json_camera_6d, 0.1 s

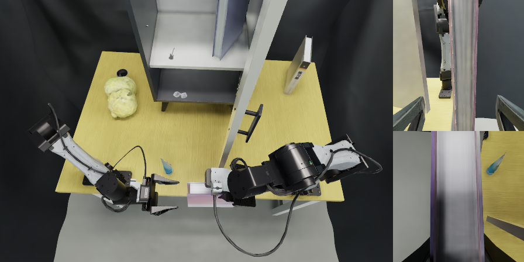R 72 165 639, -52 37 77, 0 -90 43, 32. L -69 196 719, 99 -7 -14, 0 90 -43, 72. Camera 997, 1 -43 -90
{"right": {"position": [0.072, 0.165, 0.639], "rotation": [-0.852, -0.225, -0.472, -0.001, -0.901, 0.433], "gripper": 0.032}, "left": {"position": [-0.069, 0.196, 0.719], "rotation": [-0.157, -0.421, -0.894, -0.002, 0.905, -0.426], "gripper": 0.072}}

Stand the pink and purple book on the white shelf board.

{"right": {"position": [0.075, 0.162, 0.638], "rotation": [-0.851, -0.231, -0.472, 0.007, -0.903, 0.430], "gripper": 0.000}, "left": {"position": [-0.069, 0.196, 0.719], "rotation": [-0.157, -0.421, -0.894, -0.002, 0.905, -0.426], "gripper": 0.072}}
